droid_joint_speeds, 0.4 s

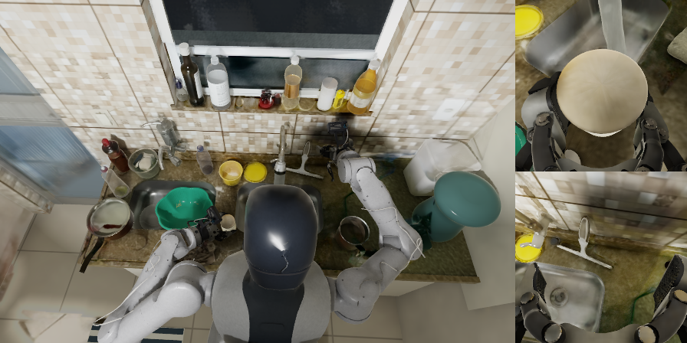R joints -17 -42 54 -110 -37 32 81, 557 -235 335, 81 13 -57, 16 -99 1, 121. L joints 121 -44 -101 -130 51 -36 -15, 304 164 104, 51 -78 -36, -84 -55 0, 67. Camera -142 26 1286, 51 3 -86, 4 -100 0

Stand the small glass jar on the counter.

[0.00, 0.00, 0.00, 0.00, 0.00, 0.00, 0.00, 0.00, 0.12, -0.01, 0.10, 0.16, 0.39, -0.09, 0.38, 0.53]
